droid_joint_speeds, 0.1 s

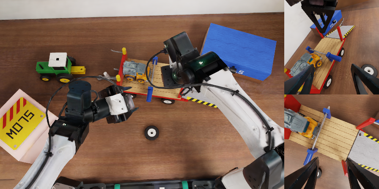R joints 27 94 85 -57 4 16, 352 -85 199, 38 13 -92, 19 -98 -6, 49. L joints -16 68 35 0 43 45, 280 50 197, 41 -82 -40, -90 -29 -33, 64. Camera 23 28 898, 36 -2 -93, -4 -100 0

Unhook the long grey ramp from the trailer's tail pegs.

[-0.49, -0.17, -0.14, 0.10, -0.51, -1.03, 0.50, -0.48, 0.06, -0.14, 0.39, -0.63, -0.02, 0.42]
